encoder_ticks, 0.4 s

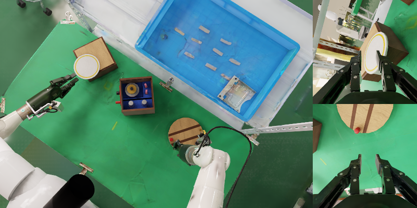R joints 139 -60 -127 60 -48 -79 127, 394 -206 189, -6 20 -98, -33 -93 -17, 29. L joints -28 28 100 -61 -82 87 160, 382 385 124, 96 -22 -19, -26 -35 -90, 29. Camera 329 -141 1539, 13 10 -99, 60 -80 0
3635,1363,600,2727,1502,1145,3497,29,1729,2371,3187,1349,1114,3041,3872,29

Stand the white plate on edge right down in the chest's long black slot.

3635,1363,600,2727,1502,1145,3497,30,1834,2514,3038,1360,1073,3082,3853,28
